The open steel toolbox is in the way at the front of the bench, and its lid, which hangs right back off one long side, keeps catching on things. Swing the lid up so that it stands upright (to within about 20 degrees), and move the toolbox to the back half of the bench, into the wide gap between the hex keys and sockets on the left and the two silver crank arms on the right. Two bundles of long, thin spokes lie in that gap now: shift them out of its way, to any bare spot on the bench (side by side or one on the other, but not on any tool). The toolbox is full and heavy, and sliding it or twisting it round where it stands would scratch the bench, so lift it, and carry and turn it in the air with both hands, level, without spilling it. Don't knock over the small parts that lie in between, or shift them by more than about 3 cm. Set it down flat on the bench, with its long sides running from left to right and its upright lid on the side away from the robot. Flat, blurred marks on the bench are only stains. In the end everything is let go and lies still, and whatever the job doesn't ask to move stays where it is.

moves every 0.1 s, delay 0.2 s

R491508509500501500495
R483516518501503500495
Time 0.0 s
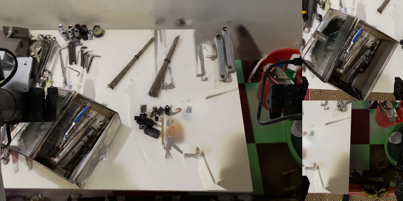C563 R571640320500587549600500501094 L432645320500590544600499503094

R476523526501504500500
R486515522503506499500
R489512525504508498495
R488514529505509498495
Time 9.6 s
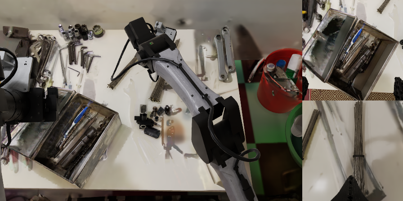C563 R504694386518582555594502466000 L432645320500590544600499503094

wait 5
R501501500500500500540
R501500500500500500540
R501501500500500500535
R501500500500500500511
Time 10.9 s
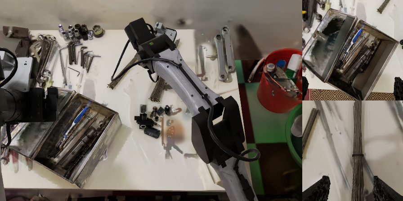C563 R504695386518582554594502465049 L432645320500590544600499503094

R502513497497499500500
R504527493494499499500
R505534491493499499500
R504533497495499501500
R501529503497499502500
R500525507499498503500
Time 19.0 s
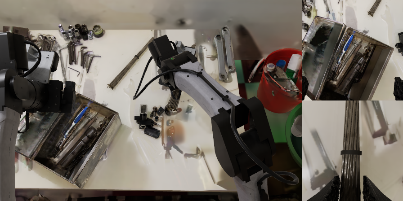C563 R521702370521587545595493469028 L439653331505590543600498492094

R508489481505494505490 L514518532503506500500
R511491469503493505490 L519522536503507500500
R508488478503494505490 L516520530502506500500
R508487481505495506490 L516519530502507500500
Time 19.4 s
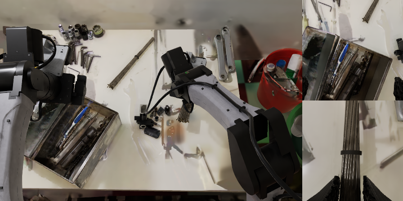C563 R528703361519587546596493472028 L443659339508590543599498487094

R508490479505494506490 L517518531503507500500
R512495469503494505490 L521521536503509500500
R508493477503494504490 L518516530503508500500
R507492479503494505490 L518514531504509500500
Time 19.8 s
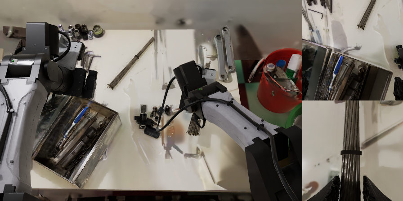C563 R534702351517587547597494475028 L448666347510590542598498482094

R507493478504494505490 L519511534505509499500
R512496469503494505490 L523513539505511499500
R508496477502495504490 L521509534505509499500
R507497478502494504490 L521508533505510498500
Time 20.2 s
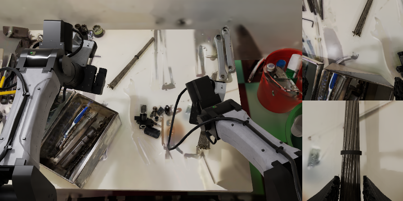C563 R540702340515586548598495479028 L452674355512591540597498476094

R507498476502493505490 L523508534506510498500
R511502466501493504490 L525511540506511498500
R507499475501494504490 L522510532505510498500
R500508488502494504490 L523512532504510498500
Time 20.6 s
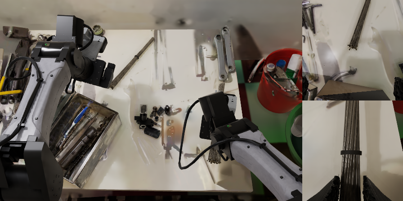C563 R546703331514586549598495481028 L456679364514591540595499469094

R496519496501495504490 L523513534504511498500
R496529497500496504490 L527516540505512498500
R494520501501496504490 L522513529504510498500
R493514506502497505490 L521517526503510498479
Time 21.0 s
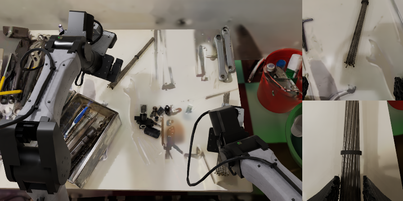C563 R550707324513586549599495484028 L461685373517590540593499462094

R492509509503497505490 L521517527504511498479
R492509508502497505490 L523519532504511497489
R492510505500497504490 L522518526503510497500
R493507504500497504490 L520516521503509498483
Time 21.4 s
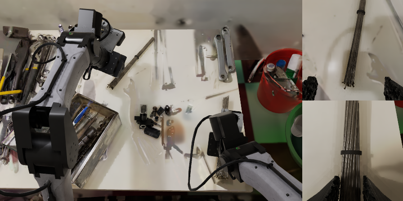C563 R550711324512586550599496484028 L465692380520590539590499456074

R493505503500497504490 L518512518503509498483
R493504503500497504490 L516509518504508498491
R493504502500498504490 L515510517503507497500
R494503502499498504490 L514510513503507498500
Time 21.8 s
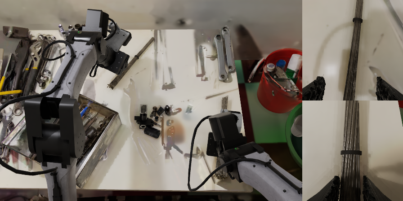C563 R550713324511585551599496484028 L468698386523590538587499451057

R494504501499498504490 L513507512503506498500
R495503501499498503490 L513506511503506498493
R496502501 L513505512503506497493
R497501501 L513506512502506497500
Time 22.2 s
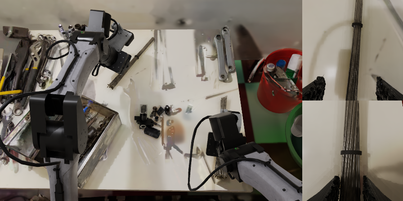C563 R549713325509586551599498485028 L469701388524590538586499448055

L513508511502506498500
R500500500500500500523 L511506508502505498500
R500500499500500500523 L510504505501505498500
R500500499500500500520 L510502504501504498500
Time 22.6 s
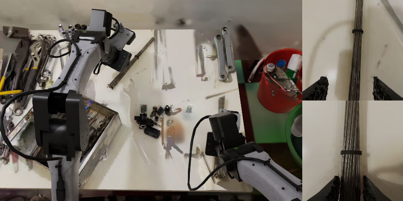C563 R548714325507586551599500486028 L470703390525589538585499447051

R501501497 L510502504501504498500
R501502496 L509503504501504498500
R501502496 L509503504501504498500
R501502496 L508503503501503498500
